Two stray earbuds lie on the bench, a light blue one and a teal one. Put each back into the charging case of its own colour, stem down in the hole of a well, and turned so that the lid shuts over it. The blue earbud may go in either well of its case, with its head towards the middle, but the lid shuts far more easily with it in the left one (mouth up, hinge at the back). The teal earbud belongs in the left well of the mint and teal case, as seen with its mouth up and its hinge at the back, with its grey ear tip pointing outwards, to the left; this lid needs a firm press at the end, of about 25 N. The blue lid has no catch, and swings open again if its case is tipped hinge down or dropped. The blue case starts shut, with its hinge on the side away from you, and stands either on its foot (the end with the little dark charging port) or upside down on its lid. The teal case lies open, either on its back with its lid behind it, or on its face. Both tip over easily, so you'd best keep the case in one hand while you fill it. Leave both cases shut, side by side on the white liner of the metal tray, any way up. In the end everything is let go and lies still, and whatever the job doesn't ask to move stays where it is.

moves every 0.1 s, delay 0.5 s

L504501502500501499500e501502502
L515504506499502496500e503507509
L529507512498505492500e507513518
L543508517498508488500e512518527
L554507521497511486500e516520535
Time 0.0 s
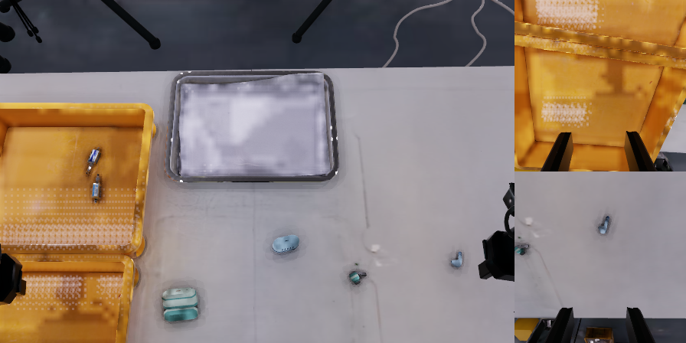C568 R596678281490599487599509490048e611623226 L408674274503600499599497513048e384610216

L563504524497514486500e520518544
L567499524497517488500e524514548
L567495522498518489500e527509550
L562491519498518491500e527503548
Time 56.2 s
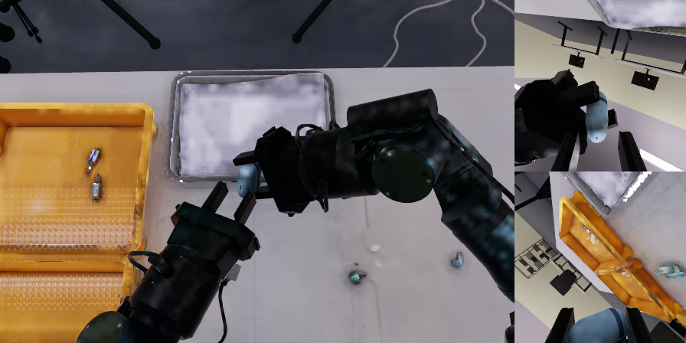C568 R497656312421560512538564432047e589628256 L497651306545517588412526540036e418643210

L502501504
L502500504
L502500503
L501500503
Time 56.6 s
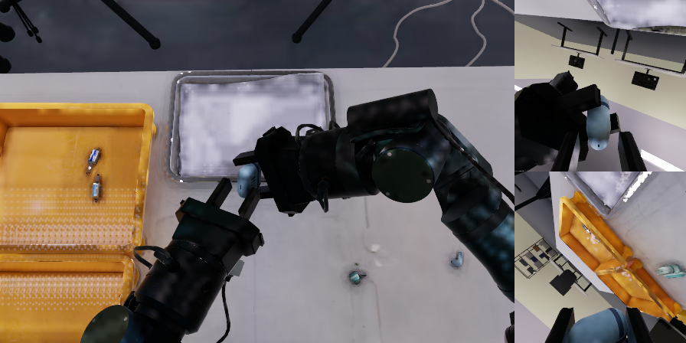C568 R497656312421560512538564432047e589628256 L498651307545517588412525540036e419644212

L501501503
L501501503
L501500503
L501500502
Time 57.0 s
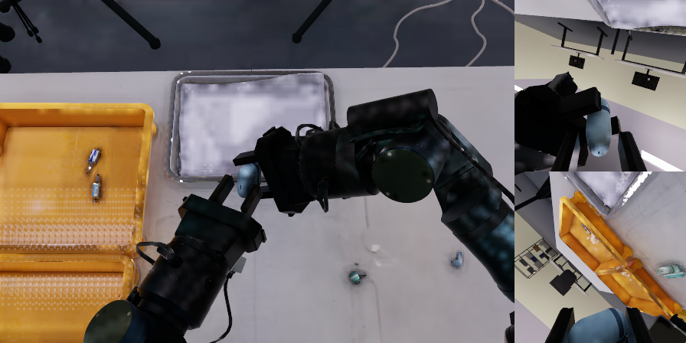C568 R497656312421560512538564432047e589628256 L498651308545517588412525540036e419644213

L501500502
L502501503
L502501503
L501500503
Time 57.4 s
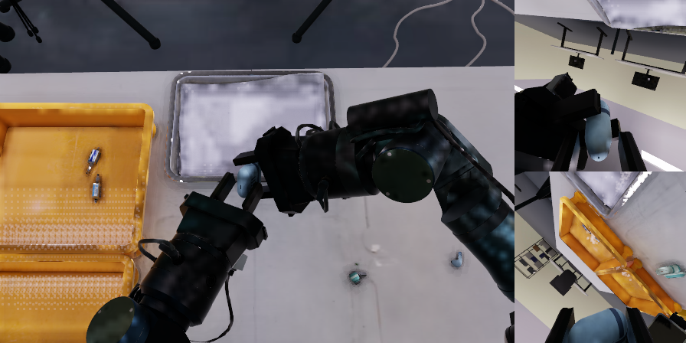C568 R497656312421560512538564432047e589628256 L499651309545517588412525540036e420644214

L501500503
L501501502
hold
hold
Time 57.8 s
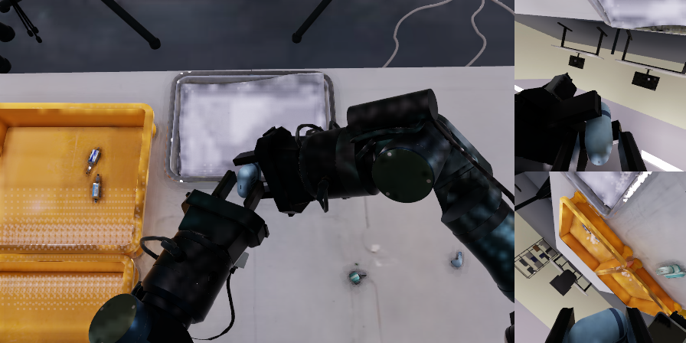C568 R497656312421560512538564432047e589628256 L499652310545517588412525540036e420645215

hold
hold
L500499501500500500464
L500499501500500500464
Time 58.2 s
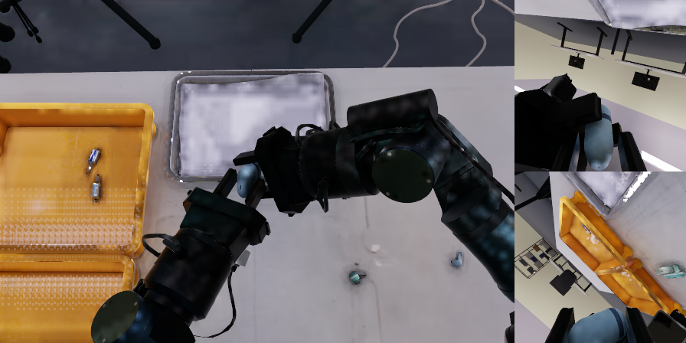C568 R497656312421560512538564432047e589628256 L500652310545517588412525540036e421645216

L500500500500500500478
L500500500500500500478
L500500500500500500478
hold
hold
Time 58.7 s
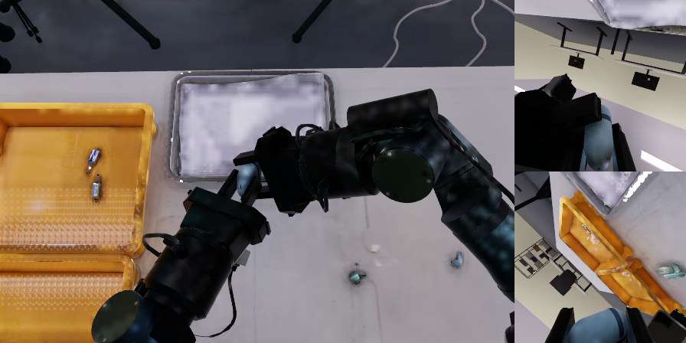C568 R498656313421560512537564432047e589628256 L500652311545517588412525540023e421645216

hold
hold
R500500500500500500514
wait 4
R504497499
R508494498
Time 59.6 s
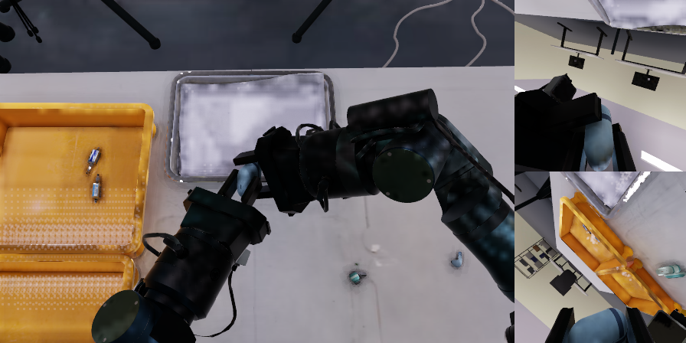C568 R498656313421560512537564432047e589628256 L500652311545517588412525540023e421645216

R510492500
R511491501
R511491501
R512491500
R510493499
R505496500
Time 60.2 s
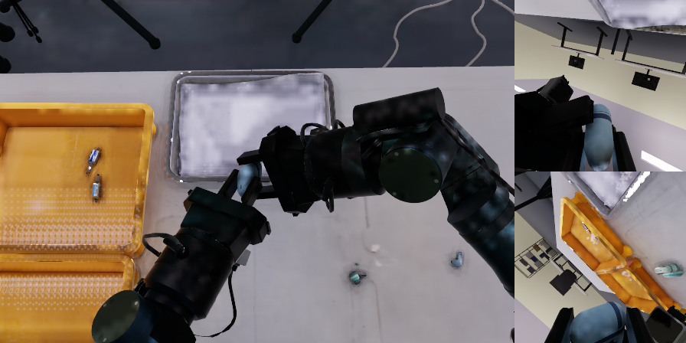C568 R500654312421560512538564433047e591627256 L500652311545517588412525540023e421645216

hold
hold
hold
L499500501501500502490e499499502
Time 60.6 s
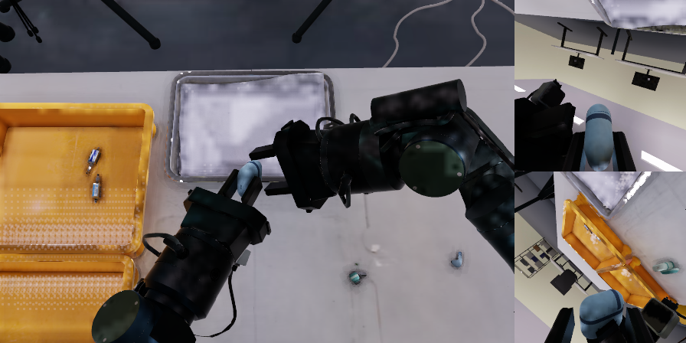C568 R504651313421560512537564432047e593626255 L500652311545517588412525540023e421645216

L496500504503499505490e499500502
L492499508507498510490e501500501
L487499512510497516490e502501501
L484498515513495520490e503501502
L481496517516494524490e504501503
